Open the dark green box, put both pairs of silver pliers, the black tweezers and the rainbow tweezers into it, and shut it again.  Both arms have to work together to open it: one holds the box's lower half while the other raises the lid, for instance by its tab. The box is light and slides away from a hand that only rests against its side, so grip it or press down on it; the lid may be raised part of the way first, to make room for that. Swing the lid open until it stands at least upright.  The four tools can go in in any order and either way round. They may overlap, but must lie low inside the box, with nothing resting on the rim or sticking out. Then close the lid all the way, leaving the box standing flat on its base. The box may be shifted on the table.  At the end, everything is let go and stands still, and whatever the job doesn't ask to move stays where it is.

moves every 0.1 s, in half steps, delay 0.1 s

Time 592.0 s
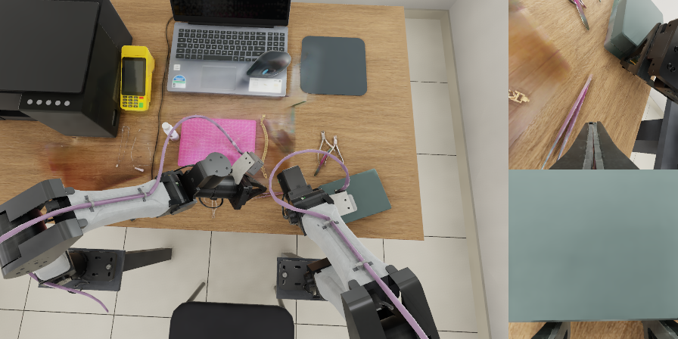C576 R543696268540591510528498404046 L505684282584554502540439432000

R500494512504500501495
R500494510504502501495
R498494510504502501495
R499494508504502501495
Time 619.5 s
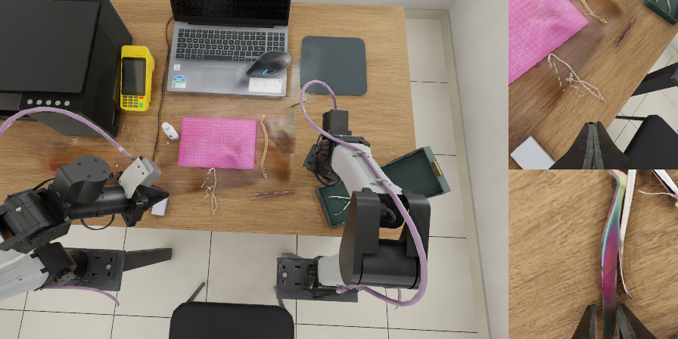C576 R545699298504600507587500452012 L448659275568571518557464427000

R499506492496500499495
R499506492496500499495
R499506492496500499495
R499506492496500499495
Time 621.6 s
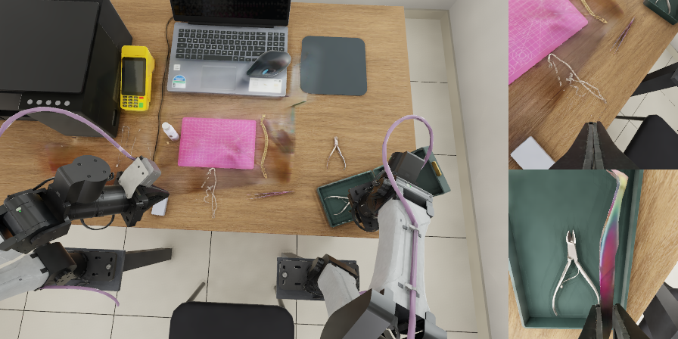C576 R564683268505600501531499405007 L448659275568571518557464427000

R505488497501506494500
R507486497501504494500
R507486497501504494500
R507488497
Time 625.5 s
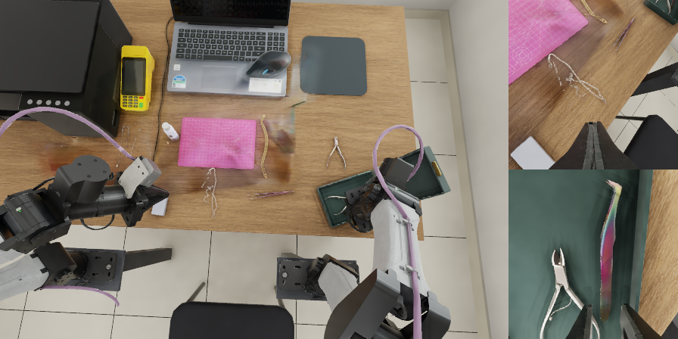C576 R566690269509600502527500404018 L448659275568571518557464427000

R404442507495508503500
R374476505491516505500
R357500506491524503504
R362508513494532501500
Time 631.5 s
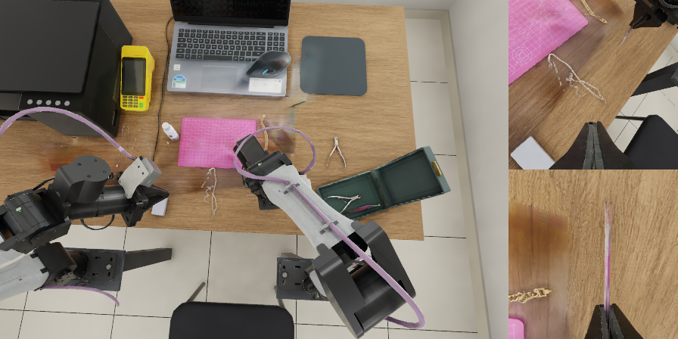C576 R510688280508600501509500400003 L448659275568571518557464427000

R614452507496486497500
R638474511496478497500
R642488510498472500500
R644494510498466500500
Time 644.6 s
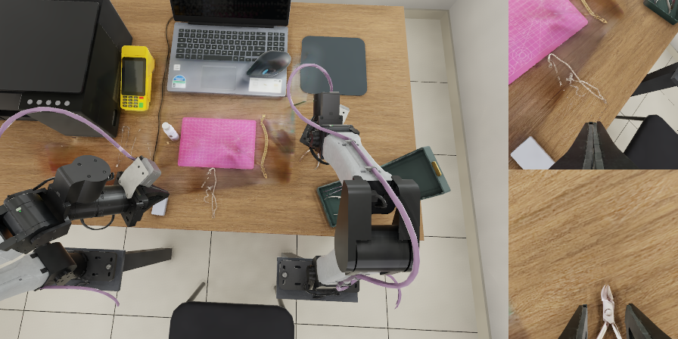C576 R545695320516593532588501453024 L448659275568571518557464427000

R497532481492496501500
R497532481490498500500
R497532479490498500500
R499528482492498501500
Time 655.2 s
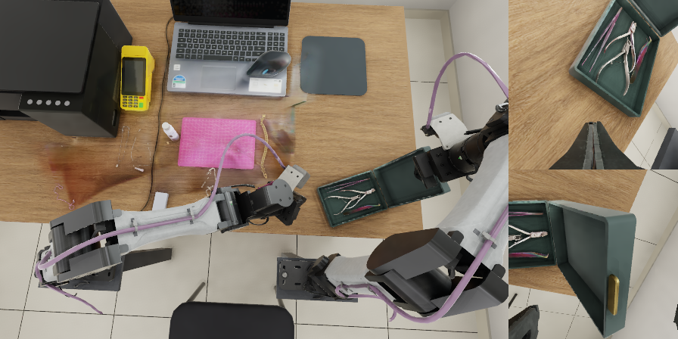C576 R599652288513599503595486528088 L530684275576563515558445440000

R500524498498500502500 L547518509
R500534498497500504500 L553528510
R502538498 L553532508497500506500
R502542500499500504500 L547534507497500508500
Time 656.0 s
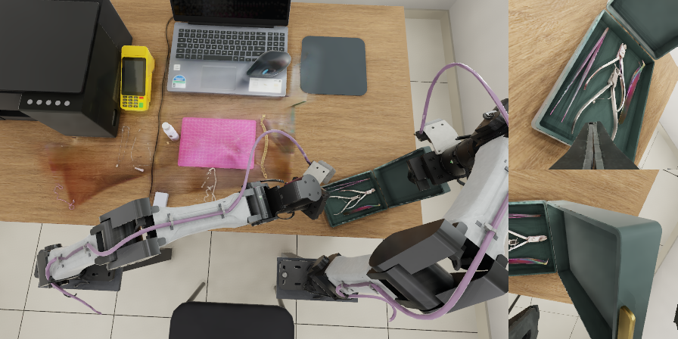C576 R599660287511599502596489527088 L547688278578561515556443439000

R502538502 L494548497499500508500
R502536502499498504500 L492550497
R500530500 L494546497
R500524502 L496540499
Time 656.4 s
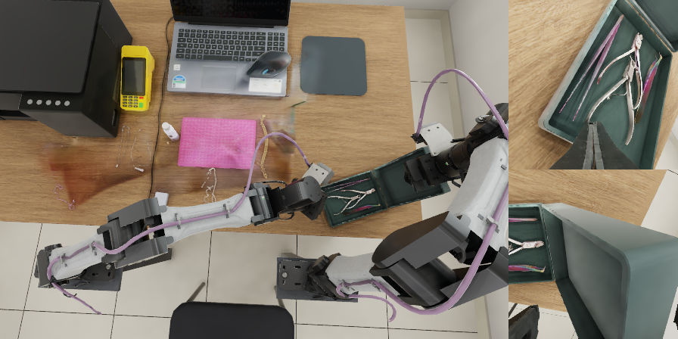C576 R600665288509600501596491527088 L546694278576563514557445440000

R500518500 L496530499
R500512500 L492528499
R498510498 L490528498
R496510497 L488528498
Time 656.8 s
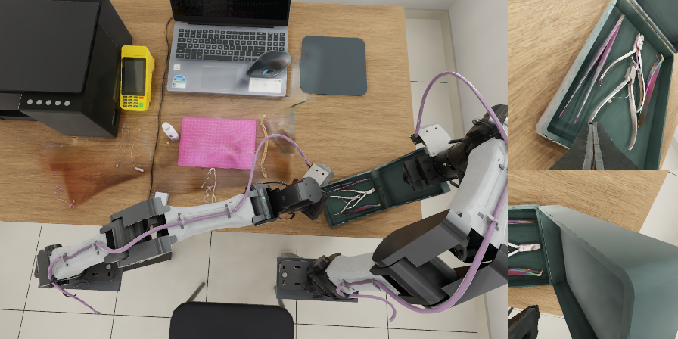C576 R600667288509600502596491528088 L547695278577562515556444439000

R496510497 L488528498
R496510497 L488528498
R496508497 L488528498
R498504498 L488526498499500506500
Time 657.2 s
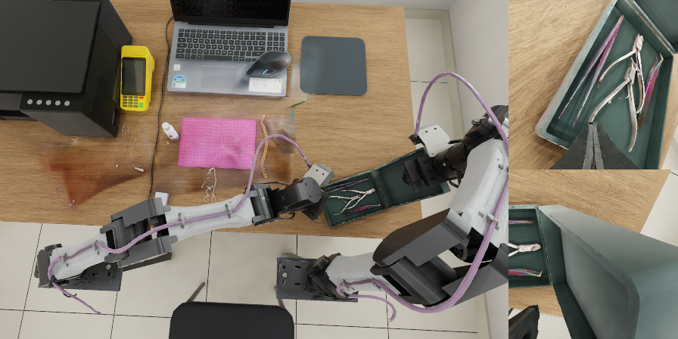C576 R600668288509600502596491528088 L548695279578561515556443439000

L488526498497500508500
L486526496497500508500
L486526496497500508500
L486524496497500508500
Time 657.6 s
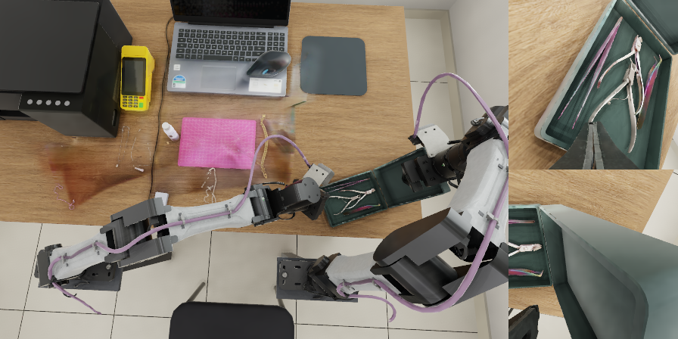C576 R600668288508600502596492528089 L548695279579560515555443439000

L486524496496500510500
L486524496496500510500
R490494496 L486524496496500510500
R481486495 L488522498496500510500
R467478491 L488520496497500508500
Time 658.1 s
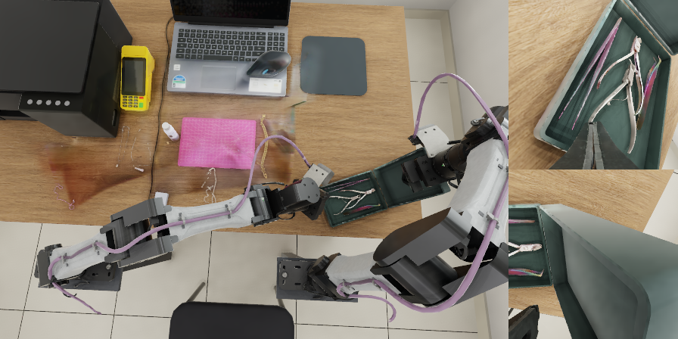C576 R600668288508600501596492528089 L548695279579560515555443439000

R457466487 L488520496497500508500
R440452483500502500500 L488520496497500508500
R430446479 L488520496499500508500
R415450473500504502500 L488496496499500508500
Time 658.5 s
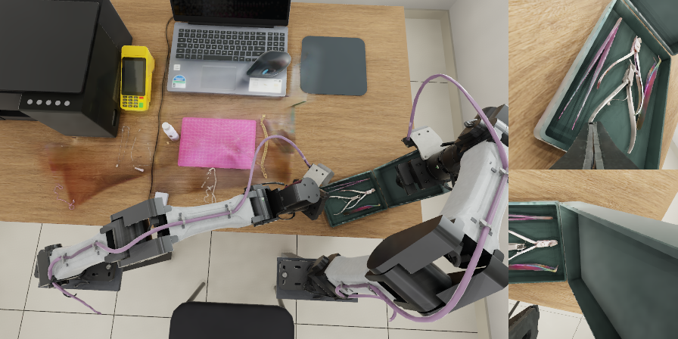C576 R595666286507600501595493529089 L548695279579560515555443439000

R402458467499504504500 L488472496499500508500
R396466464497504508500 L473454494499500508500
R395474461496504510500 L457436491499500508500
R397486462496506510500 L429422485499500504508
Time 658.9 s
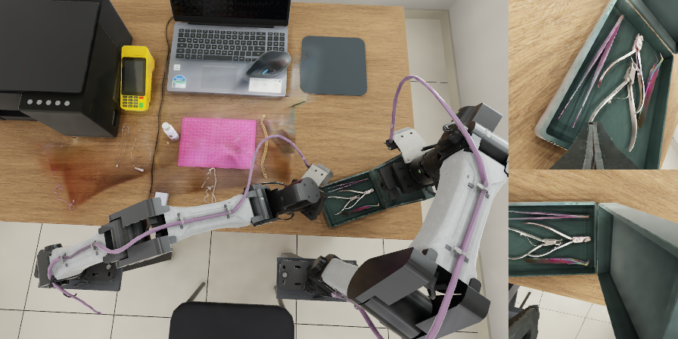C576 R581661283506600501595494530089 L546695278577562514557444440000

R395496460496506510500 L413410485500500498508
R397506462496508510500 L396398482503502492523
R401516462496508510500 L392386481505502483519
R406528465496510510500 L407344486509502469532
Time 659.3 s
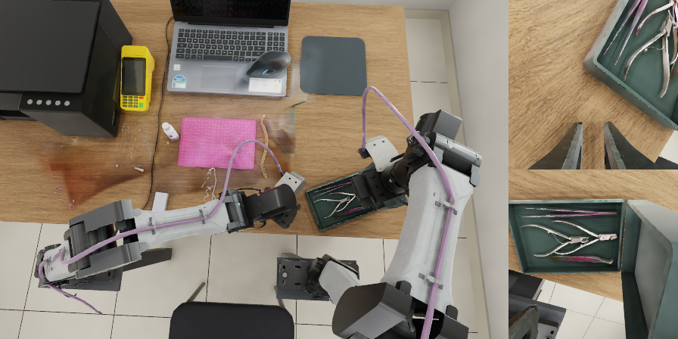C576 R566662278503600499595498532089 L523697272565575511566451442019

R414536468496510510500 L410328490512502461523
R425542476500510510500 L430312497513502455532
R434548484503510509500 L439308499515502454521
R445550489505510507500 L457316502515504454527
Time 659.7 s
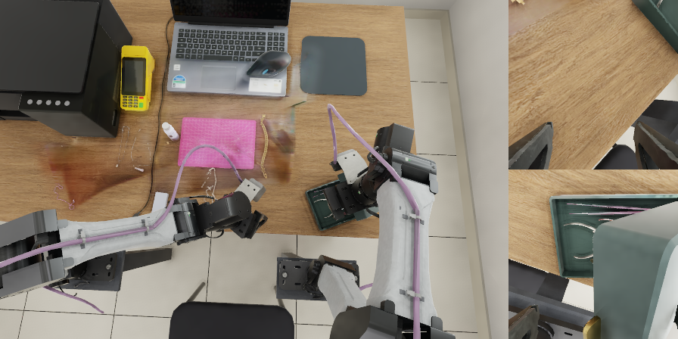C576 R553669272497600495595504531089 L498689267562577511568453443061

R452550497505508505500 L460332500512504459517
R463548502508508501500 L475358502512504463517
R470546508510508500500 L487376504511504467508
R478542511510508498500 L509396507511504469505
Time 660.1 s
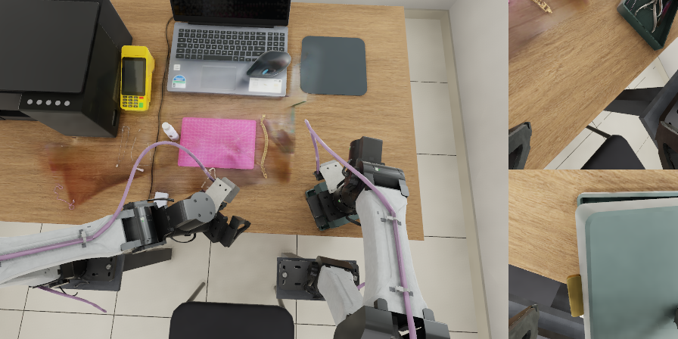C576 R545679268494600492595508530089 L486675265567573512565450443087

R484538514510506498500 L523406510511504469500
R489530517510506498500 L533410511511504469500
R491528517510504500500 L534410513511504467500
R494520515508504499500 L538408514511502465500
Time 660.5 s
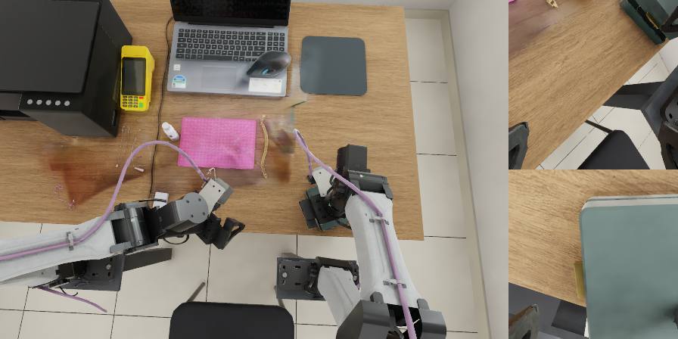C576 R542686268495600494595507529089 L483675264566575512566451443089

R496514514506504499500 L538406514511502465500
R496508512506502499500 L538410514511502465500
R496508510 L536426514509502471500
R497508508 L531448511507502479500
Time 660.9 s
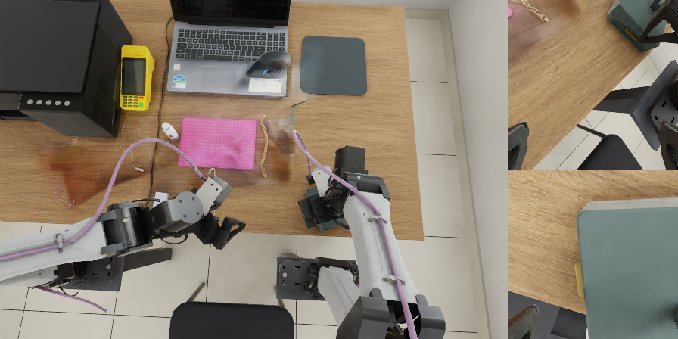C576 R542687268495600494596507528089 L485668265571569513562448441089

R496508510 L523468508504500486500
R496508510 L516482504503500492500
R496508510 L508492501
R496508510 L504498501
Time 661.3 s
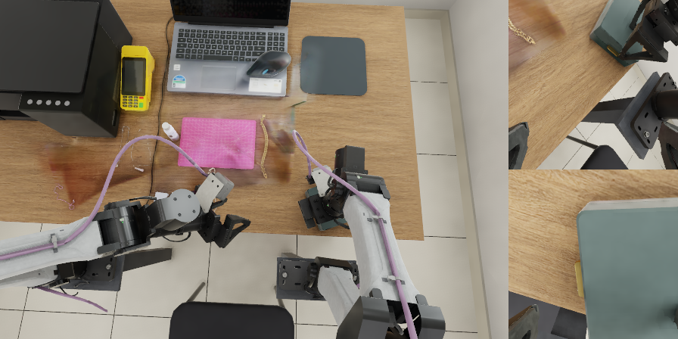C576 R542687268495600494596507528089 L488663266576563514557445440089

R497508508
R497508508 L498504498
R497508508 L498504498
R496508510 L498504498
R497508508 L498504500
R497508508 L498504500
R497508508 L498504498
R497508508 L498504498
R496508510 L498504500
R497508508 L498504500
R496508510 L498504500
R496508510 L498504500
R497508508
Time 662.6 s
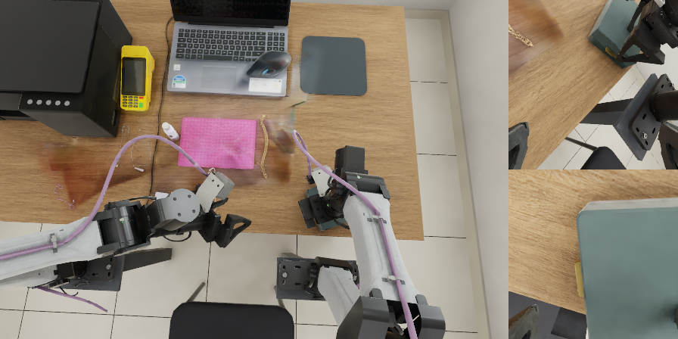C576 R542687268495600494596507528089 L488663266576563514557445439089

R497508508
R497508508
R497486508
R497462508
R496422510
R496384512506500499500
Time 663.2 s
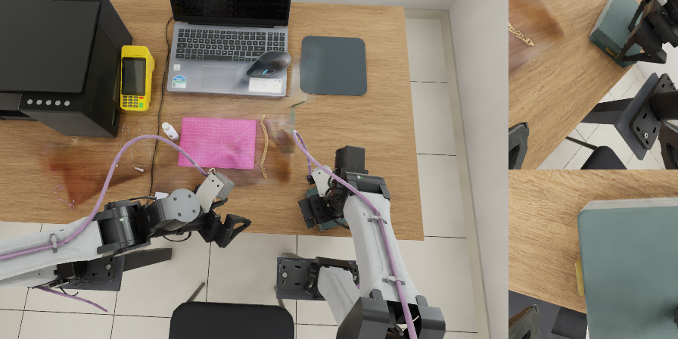C576 R542686268495600495596507528089 L488663266576563514557445440089

R496370510
R495378493
R493408479492502501500
R494428475492502501500
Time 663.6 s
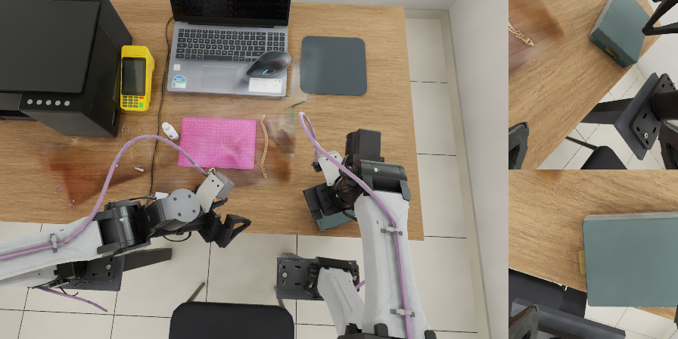C576 R543668273495600500596504529089 L488663266576563514557445440089

R493454477494502501500
R495472483
R496482489
R497482495
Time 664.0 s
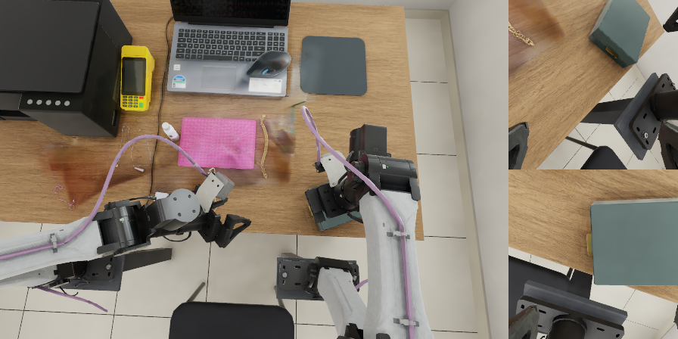C576 R542663270495600496596506528089 L488663266576563514557445440089

R496482499
R498482502
R498484502
R498490502
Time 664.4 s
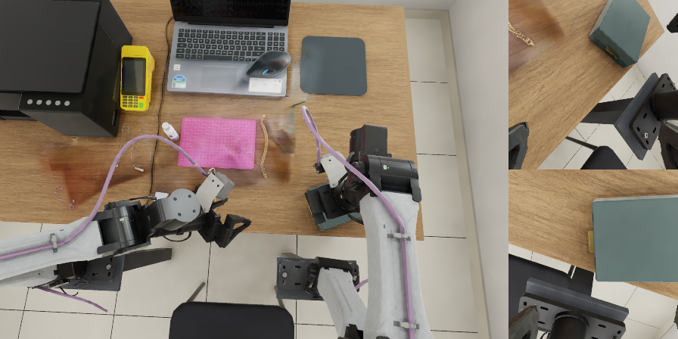C576 R542662270495600496596506528089 L488663266576563514557445440089

R498496500
hold
hold
hold
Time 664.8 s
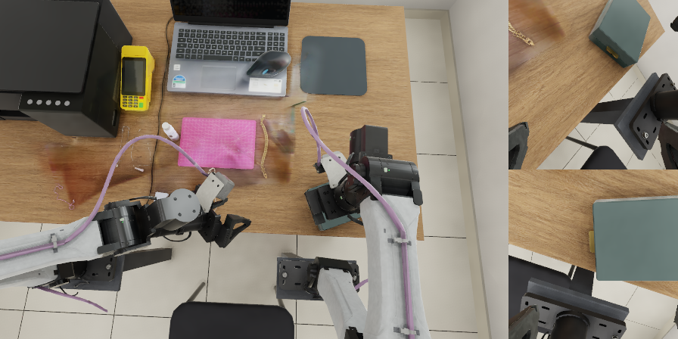C576 R542661269495600497596506527089 L488663266576563514557445440089

hold
hold
hold
hold
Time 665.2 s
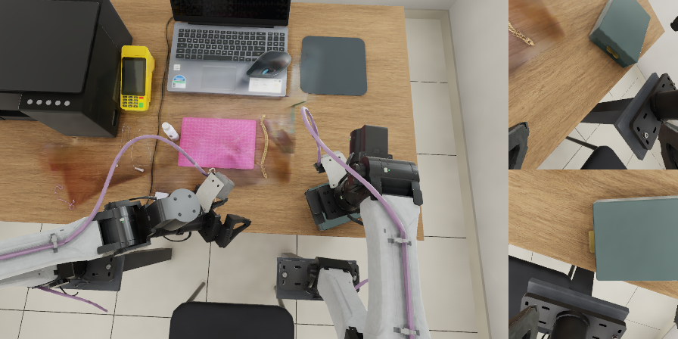C576 R542661269495600497596506527089 L488663266576563514557445440089

hold
hold
hold
hold
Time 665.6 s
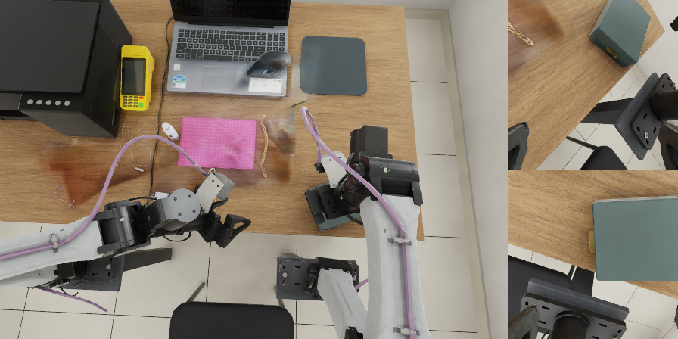C576 R542661269495600497596506527089 L488663266576563514557445440089

hold
hold
hold
hold
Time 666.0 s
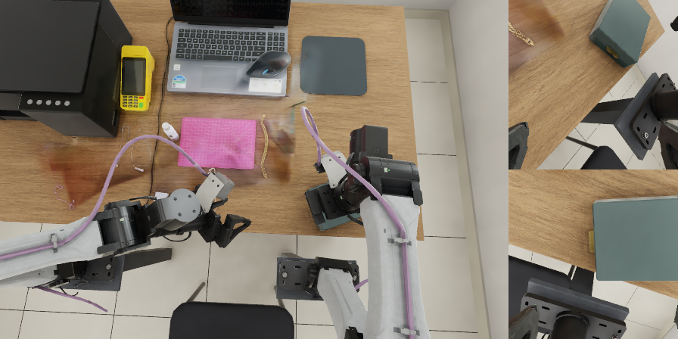C576 R542661269495600497596506527089 L488663266576563514557445440089

done
